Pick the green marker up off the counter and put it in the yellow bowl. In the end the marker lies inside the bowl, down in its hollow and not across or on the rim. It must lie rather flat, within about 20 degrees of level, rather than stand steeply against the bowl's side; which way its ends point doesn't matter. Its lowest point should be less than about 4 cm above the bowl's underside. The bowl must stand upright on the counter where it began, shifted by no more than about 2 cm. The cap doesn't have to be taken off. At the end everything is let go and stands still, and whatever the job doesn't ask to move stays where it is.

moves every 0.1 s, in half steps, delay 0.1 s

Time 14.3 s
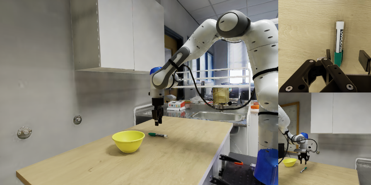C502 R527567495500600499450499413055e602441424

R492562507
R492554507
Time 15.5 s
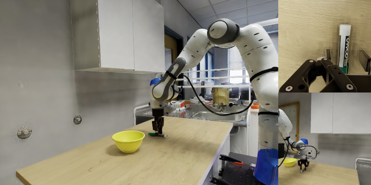C502 R527581495500600499450499413055e596446429

R493510504
R493508504
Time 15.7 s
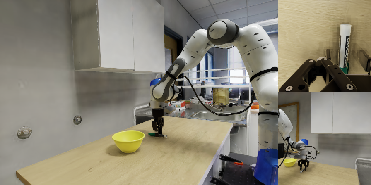C502 R527581495500600499450500413055e596446430

R495506504
R494504502
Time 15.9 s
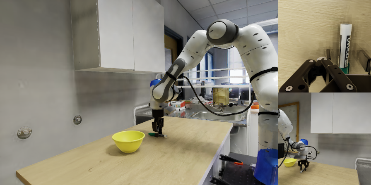C502 R526582495500600500450500413055e596446430

R496500501
R496498501
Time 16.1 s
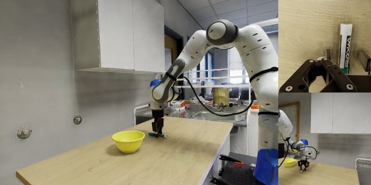C502 R526582495500600500450500413055e595446430

R497498503
hold
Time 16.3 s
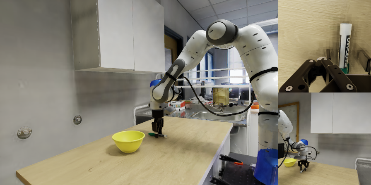C502 R526582495500600500450500413055e595446430

hold
hold
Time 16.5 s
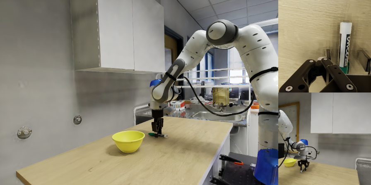C502 R526582496499600500450500413055e595447430

hold
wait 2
R502500499499500498460
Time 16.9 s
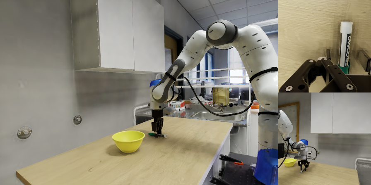C502 R526582496500600500450500413055e595447430

R502500499499500498460
R501498498499500498460
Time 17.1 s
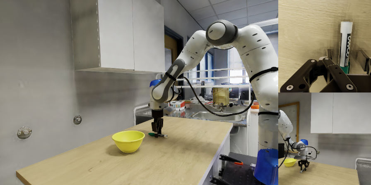C502 R526582496499600500450500413042e595447430

R501498498499500498460
R501498498499500498468
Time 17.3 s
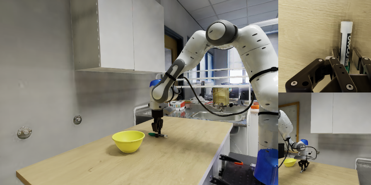C502 R525582496499600500450500413023e595447430

R503500497499500498477
R504500499499500498484
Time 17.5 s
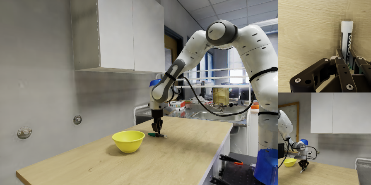C502 R525582496499600500450500413017e595447430

R504500499499500498484
R504500499499500498484
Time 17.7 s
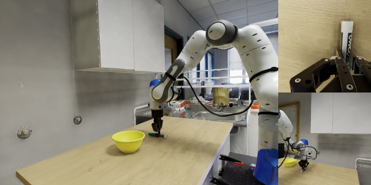C502 R526582496500600500450499413017e595447430

hold
hold
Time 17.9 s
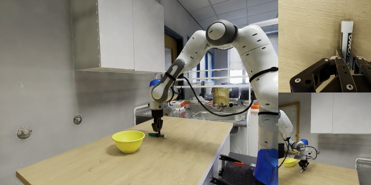C502 R526582496500600499450499413017e595447430

hold
hold
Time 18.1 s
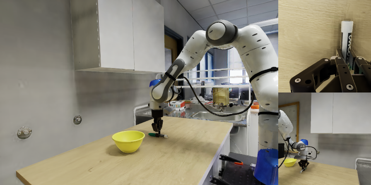C502 R526582496500600499450499413017e595447430

R493460492
R487418483
R464392462
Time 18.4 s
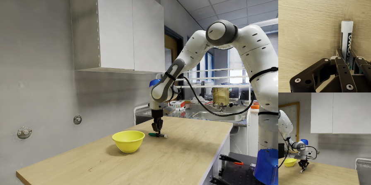C502 R525580495501600498451499413017e596446430

R447376440
R439394426
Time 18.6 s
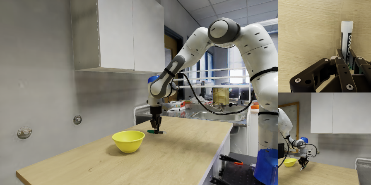C502 R521572493501600498451499413017e597444427

R440420422
R446444428
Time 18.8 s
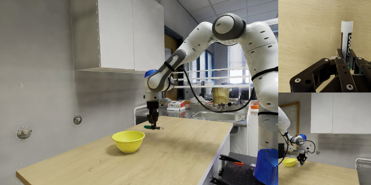C502 R516565486500600498452499413017e599442423

R447460432
R444468435
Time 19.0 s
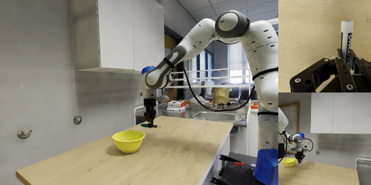C502 R512562481500600498452499412017e599442421

R444470437
R442474436
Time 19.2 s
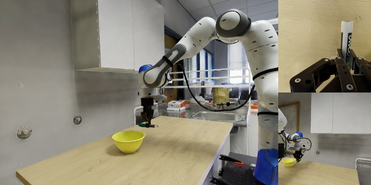C502 R508561477500600498452499413017e598442420

R437478435
R438482437
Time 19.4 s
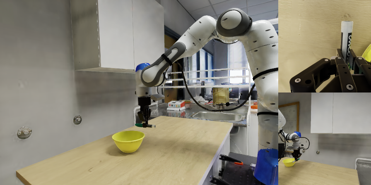C502 R503559471500600498452499413017e597442419

R434488436
R432492438
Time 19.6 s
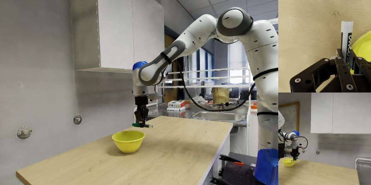C502 R499557465500600499452499413017e596442418

R435498442
R448500459
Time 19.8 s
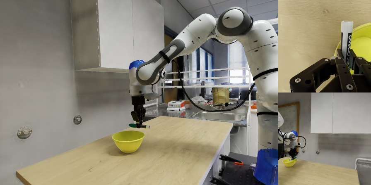C502 R494557460500600499452499412017e594443417

R457504467
R461504474
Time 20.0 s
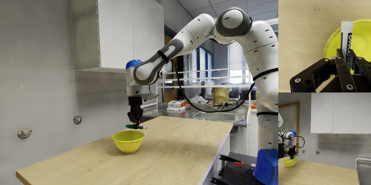C502 R491557457500600499452499412017e593443417

R464504477
R466504476
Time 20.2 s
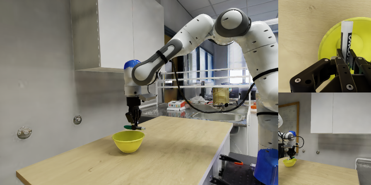C502 R489557455500600499451499413017e591444417

R471504479
R474504483
